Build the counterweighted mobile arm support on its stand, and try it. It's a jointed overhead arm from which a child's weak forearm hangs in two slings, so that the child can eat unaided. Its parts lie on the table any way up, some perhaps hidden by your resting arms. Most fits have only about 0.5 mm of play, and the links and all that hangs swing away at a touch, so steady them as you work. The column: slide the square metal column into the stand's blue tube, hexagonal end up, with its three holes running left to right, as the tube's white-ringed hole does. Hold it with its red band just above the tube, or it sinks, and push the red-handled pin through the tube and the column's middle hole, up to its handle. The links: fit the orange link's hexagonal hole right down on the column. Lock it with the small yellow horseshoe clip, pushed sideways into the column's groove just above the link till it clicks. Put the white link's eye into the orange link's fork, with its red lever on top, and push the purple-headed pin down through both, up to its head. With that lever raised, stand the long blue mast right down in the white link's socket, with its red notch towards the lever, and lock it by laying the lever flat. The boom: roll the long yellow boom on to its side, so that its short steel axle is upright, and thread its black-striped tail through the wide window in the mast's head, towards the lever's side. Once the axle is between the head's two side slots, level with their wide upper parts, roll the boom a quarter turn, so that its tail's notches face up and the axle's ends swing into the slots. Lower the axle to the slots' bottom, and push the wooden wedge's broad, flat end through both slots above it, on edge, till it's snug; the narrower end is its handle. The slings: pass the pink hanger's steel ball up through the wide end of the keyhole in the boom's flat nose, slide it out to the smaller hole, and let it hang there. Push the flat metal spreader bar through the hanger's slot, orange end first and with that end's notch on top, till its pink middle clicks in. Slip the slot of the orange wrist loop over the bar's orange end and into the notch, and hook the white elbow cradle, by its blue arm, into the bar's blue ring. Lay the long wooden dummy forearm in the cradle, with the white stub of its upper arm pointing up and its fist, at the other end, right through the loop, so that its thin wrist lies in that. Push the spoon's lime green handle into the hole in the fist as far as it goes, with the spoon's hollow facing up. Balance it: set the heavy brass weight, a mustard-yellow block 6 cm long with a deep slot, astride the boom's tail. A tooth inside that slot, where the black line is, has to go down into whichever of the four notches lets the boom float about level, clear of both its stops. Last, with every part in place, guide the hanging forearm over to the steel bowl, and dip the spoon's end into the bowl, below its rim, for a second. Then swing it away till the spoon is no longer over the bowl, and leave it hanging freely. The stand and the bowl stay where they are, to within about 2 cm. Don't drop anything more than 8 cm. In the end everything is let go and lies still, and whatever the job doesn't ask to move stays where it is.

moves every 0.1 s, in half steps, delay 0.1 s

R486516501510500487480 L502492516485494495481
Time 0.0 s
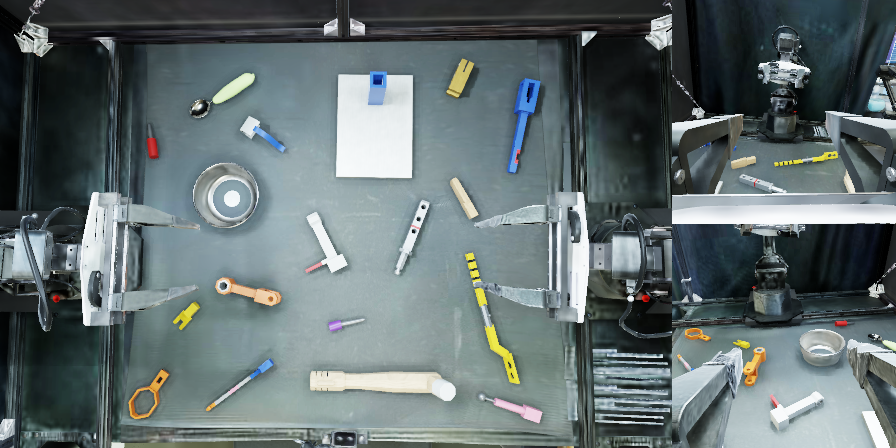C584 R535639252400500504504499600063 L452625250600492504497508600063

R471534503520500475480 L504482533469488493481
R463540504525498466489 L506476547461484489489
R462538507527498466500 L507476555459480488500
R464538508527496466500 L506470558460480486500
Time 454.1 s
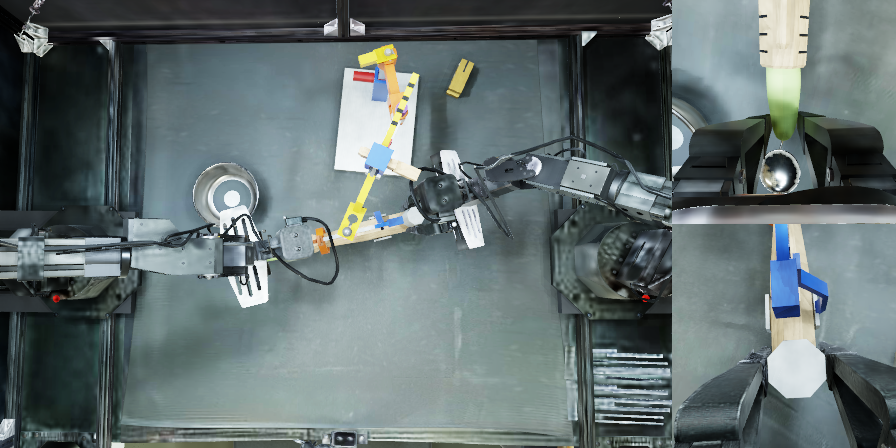C584 R521687267429567479477506597028 L460697251512599502474501597017

R481486486498498505490 L554472522503498481490
R484488487 L550474519503498481490
R487492488 L546474518502498484490
R490496491498498501490 L541478516503498486490
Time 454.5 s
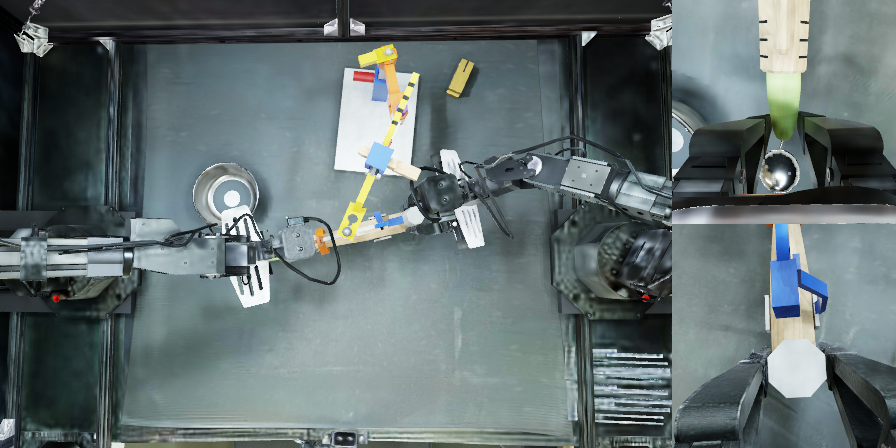C584 R521686267429567479477506597028 L461697251512599502475501597017

R495500493500498500490 L536480514502498488490
R498504494 L533482513501498491490
R499506496501498497490 L529486512501498491524
R501508497 L524488512501498491524
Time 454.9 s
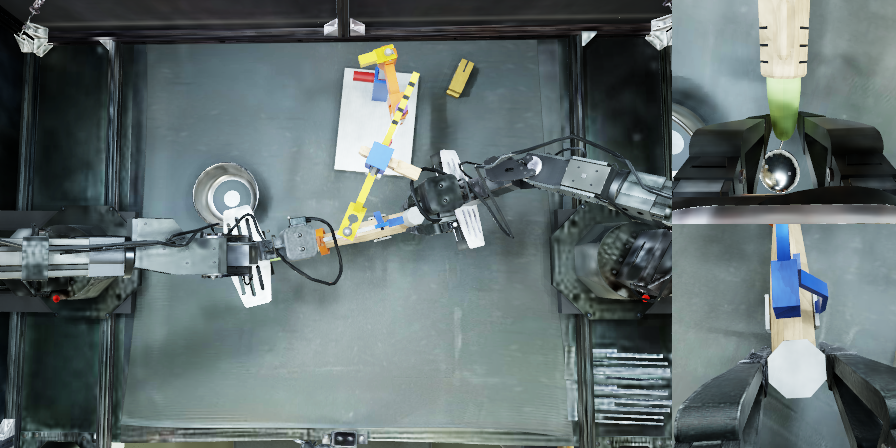C584 R521686267429567479476506597028 L462697251512599502475501597019

R501506497 L522488511502498493519
R502506499 L510494504
R502506499 L508496503
R502506499 L505498502
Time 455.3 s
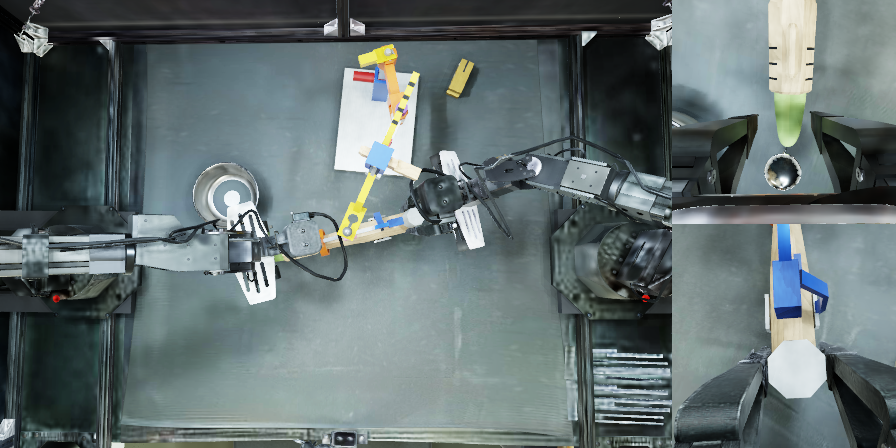C584 R521686267429567478476506597028 L464696252515599502474502596039

R502506499 L505498502
R500506500 L505498502
R502506499 L505498502
R500504500 L505498502
R500504500 L505498502
R500504500 L504498500
R500504500
R500504500
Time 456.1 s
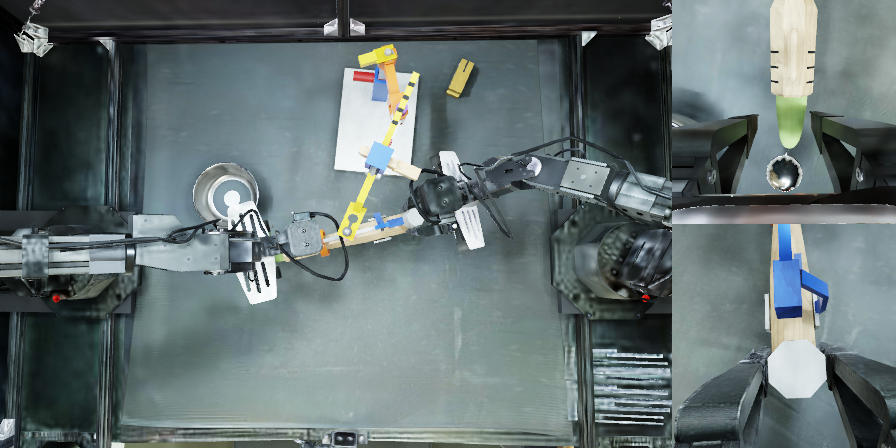C584 R521686267429567478476506597028 L465695252515599502474502597039

R500504500
R501504502
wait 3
L490506491
L481512484500502500500
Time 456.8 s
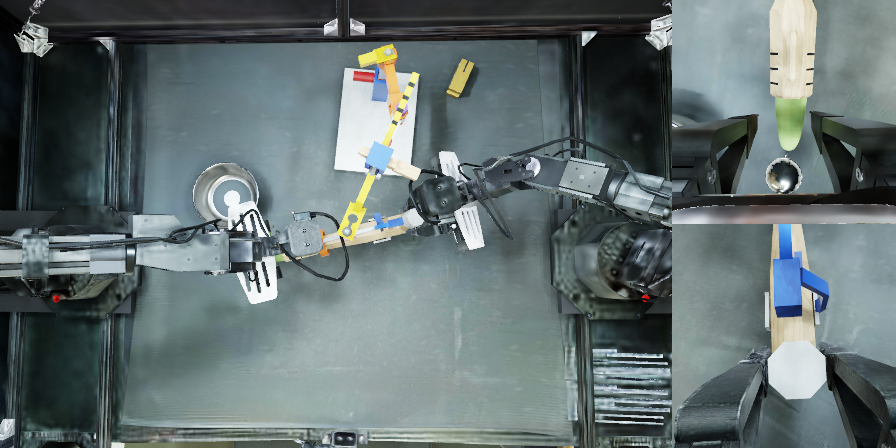C584 R521687267430567478476506597028 L465695252516599503474502596039

L476516482
L476512484500506500500
L479510485
L480510487
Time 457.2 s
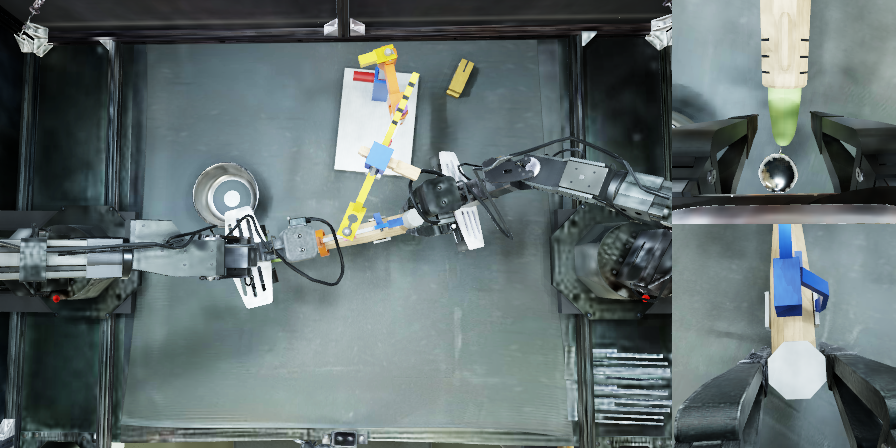C584 R521687267430568478476506597028 L463697251516599502474502597039

L480508488
L486506491
L487504494
L493502498500500500500
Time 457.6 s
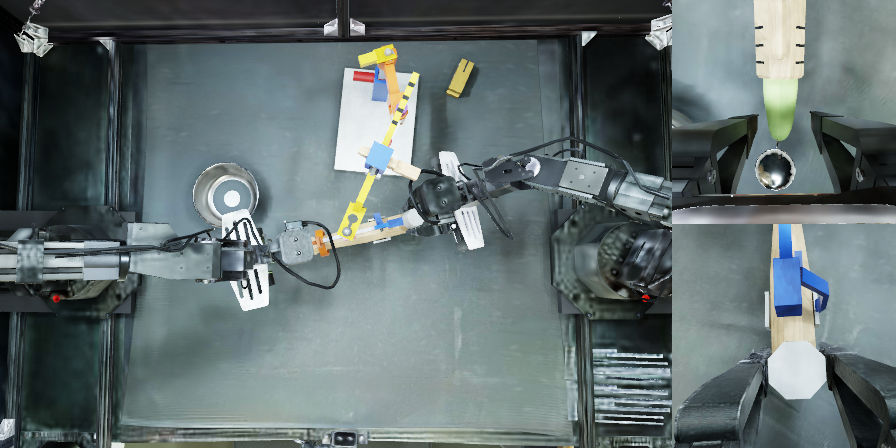C584 R521687267430568478476506597028 L462698250516599502475502597039

L497500503501498502500
L502498506
L502498506
L503500503
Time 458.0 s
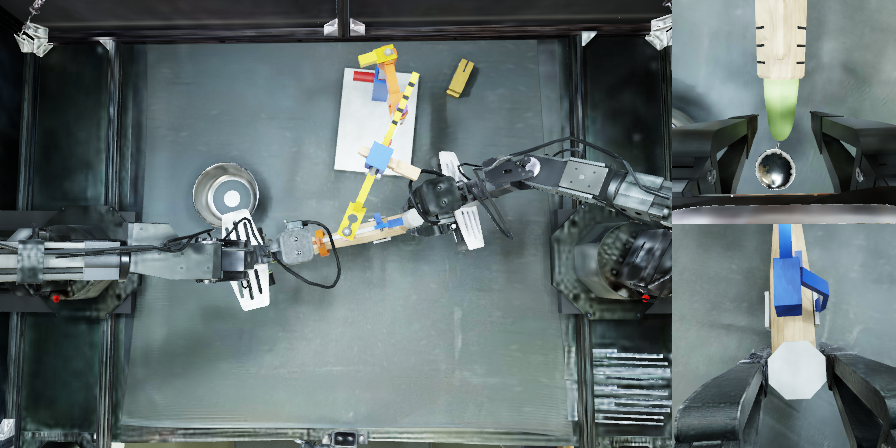C584 R521687267430568478476506597028 L462698250516599503475502597039

hold
hold
hold
hold
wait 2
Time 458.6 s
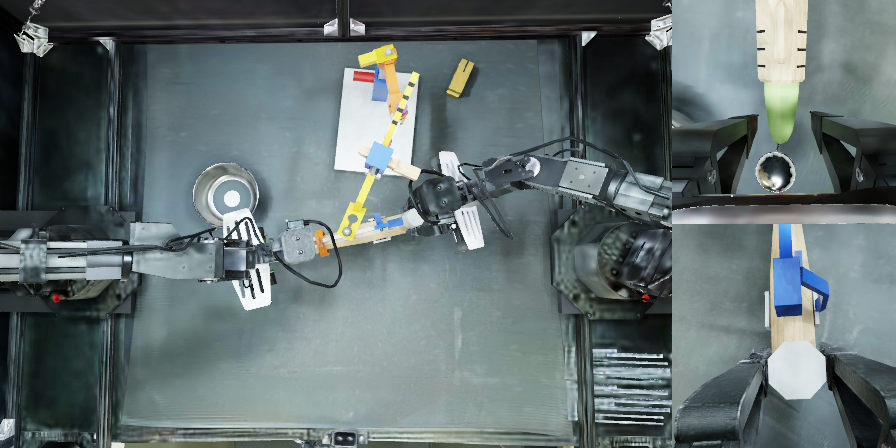C584 R521687267430568478476506597028 L462698250516599503474502597039

hold
hold
L500498500500498500460
L500498500500498500460
L498500501500500500474
